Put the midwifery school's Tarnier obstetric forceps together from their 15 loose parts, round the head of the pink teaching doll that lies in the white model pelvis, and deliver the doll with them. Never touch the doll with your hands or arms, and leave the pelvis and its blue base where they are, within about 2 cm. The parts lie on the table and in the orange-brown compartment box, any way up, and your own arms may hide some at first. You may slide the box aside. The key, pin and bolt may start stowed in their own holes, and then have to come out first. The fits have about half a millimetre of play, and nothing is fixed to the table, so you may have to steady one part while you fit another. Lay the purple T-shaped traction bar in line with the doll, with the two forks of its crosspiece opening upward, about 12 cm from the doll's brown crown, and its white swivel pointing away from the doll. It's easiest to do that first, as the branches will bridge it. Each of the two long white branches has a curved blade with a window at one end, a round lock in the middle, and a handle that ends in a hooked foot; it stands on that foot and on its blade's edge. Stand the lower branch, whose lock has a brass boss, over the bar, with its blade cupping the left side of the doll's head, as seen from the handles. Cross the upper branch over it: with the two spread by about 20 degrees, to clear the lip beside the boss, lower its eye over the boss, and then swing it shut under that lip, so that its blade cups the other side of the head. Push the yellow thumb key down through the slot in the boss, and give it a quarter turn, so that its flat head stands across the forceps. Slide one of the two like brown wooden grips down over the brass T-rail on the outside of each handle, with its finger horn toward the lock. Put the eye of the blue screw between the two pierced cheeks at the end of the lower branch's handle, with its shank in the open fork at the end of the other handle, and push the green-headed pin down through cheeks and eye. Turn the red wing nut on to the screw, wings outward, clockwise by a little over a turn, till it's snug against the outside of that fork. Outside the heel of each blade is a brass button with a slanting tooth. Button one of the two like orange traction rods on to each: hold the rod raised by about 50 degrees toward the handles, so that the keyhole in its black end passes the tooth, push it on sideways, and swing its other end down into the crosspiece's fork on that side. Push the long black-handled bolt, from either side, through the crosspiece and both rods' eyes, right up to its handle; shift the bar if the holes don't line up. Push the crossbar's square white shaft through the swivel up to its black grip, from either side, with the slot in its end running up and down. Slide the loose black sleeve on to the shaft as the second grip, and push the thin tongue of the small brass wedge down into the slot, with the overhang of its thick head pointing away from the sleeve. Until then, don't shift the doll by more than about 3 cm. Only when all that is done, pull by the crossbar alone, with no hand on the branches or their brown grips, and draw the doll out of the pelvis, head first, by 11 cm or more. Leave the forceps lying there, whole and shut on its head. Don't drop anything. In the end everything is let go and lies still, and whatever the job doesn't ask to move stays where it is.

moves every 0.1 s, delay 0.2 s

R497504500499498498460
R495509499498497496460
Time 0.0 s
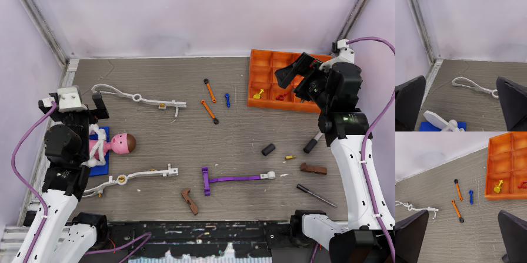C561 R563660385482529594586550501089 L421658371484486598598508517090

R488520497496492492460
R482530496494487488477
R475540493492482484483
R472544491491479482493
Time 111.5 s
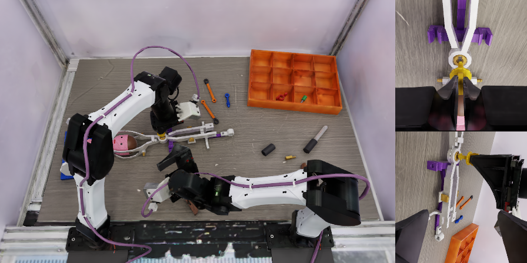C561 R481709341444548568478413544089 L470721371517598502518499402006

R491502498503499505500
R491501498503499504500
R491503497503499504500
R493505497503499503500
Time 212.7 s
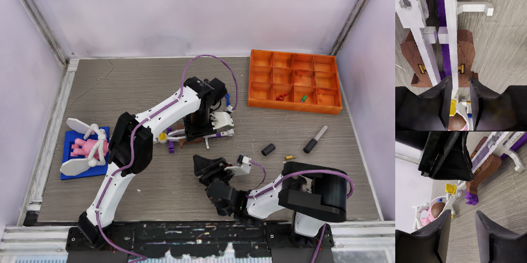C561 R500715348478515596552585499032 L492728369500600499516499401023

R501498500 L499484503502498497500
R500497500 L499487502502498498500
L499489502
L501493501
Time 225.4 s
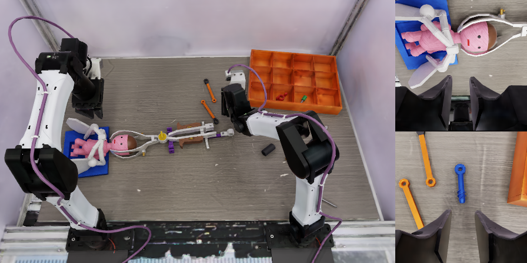C561 R527728409494552585600499508031 L424690371501597526600499500023

R501499490
R500497494
R500496498
hold
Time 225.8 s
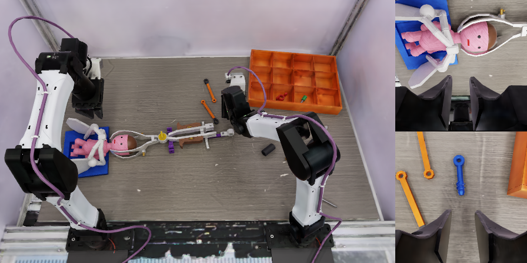C561 R527728406495554584600498507031 L424690371501597526600499500023

hold
hold
hold
R499507507495497499500
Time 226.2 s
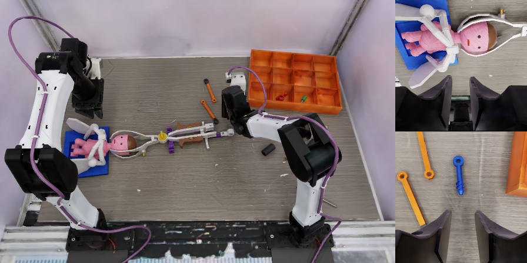C561 R528727406496554584600499506031 L424690371501597526600499500023

R498514514490495498500
R496518520486493498500
R496522523485492498500
R501527515485493497500
R503527509488494497500
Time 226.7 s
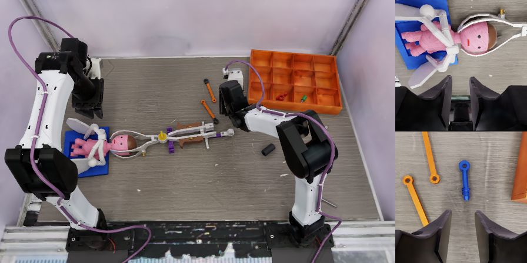C561 R525728411493559580600499509031 L424690371501597526600499500023

R501524507492495498500
R500520509495496499500
R501517512497497500500
R502513512498497500500
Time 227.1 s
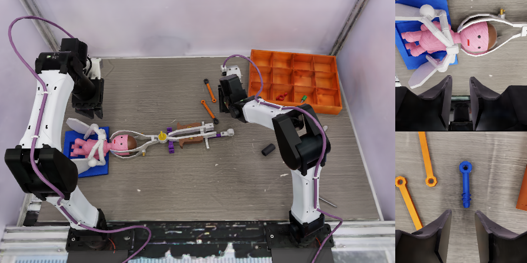C561 R525733412492566575599498512031 L424690371501597526600499500023

R502512513
R501512514
R500511514
R501510512
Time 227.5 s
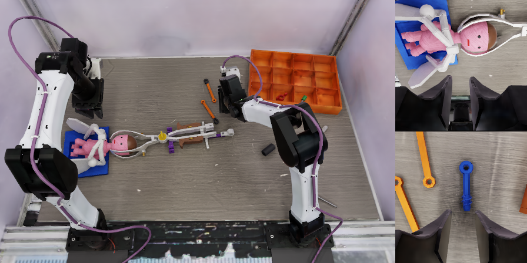C561 R525735413491567574599498513031 L424690371501597526600499500023

R502508511
R502506510
R502506510
R502506508
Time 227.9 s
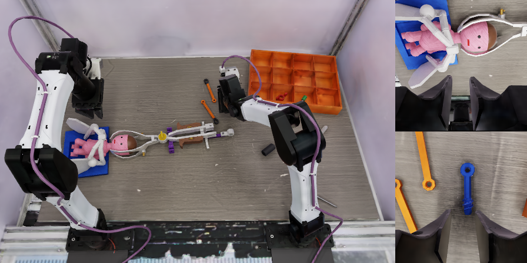C561 R525736414491567573599498514031 L424690371501597526600499500023

R500504505
R498500503
R498499502
hold
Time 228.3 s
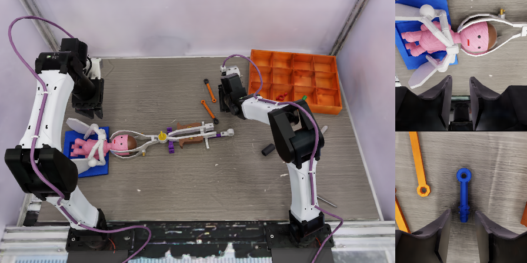C561 R526738416490568573599498515031 L424690371501597526600499500023

R499499501500501500468
R499499500500501500468
R500500500500501500480
R501501499500501500487
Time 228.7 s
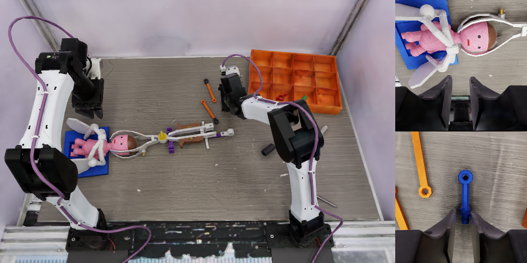C561 R525738417490567573599499515013 L424690371501597526600499500023

R501501499500501500487
R500501499500501500487
R501501499
hold
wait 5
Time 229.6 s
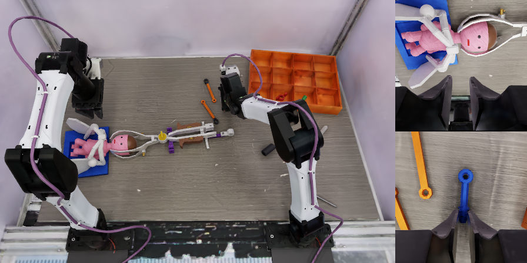C561 R525738417490567573599498515013 L424690371501597526600499500023

R501501498
R500501498
R500501498
R500501498
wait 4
R501497500 L506502505500500498540
R501494500 L511505510501501496540
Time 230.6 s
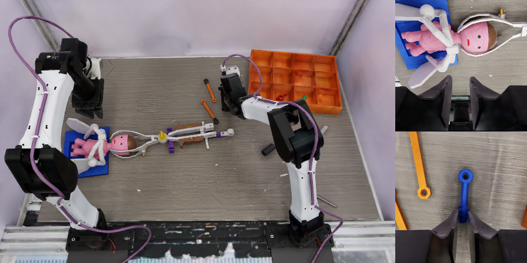C561 R526738417491567573599498514013 L424690371501597526600499500023

R500487499 L521510520502502492540
R500480499 L531515530503503488529
R500474499 L537519537504503486524
R502464492499501499490 L543521540504504484511
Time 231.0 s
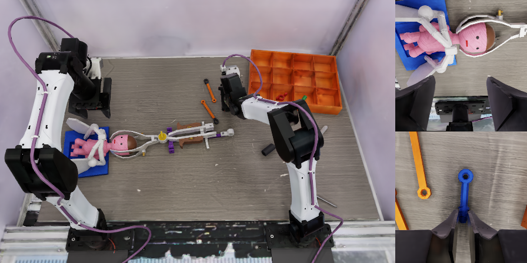C561 R526738416491567573599498514013 L425691373504596527600495501078

R502455487499502500490 L546518540505505483500
R502447484500504500490 L548516540505505482500
R500452489501504501490 L540511533505504485500
R501466478500506500490 L542510533505504485500
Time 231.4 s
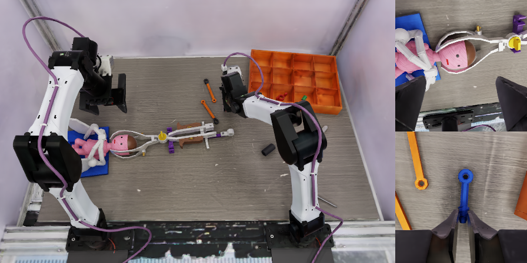C561 R528734413493570571599497513013 L433697380515595527599485498089

R504480467498507499490 L544509533506505484500
R508489455496509498490 L550511536506506482500
R508491462497508498490 L543510531505505484500
R508491463498507498490 L545510530504505484500
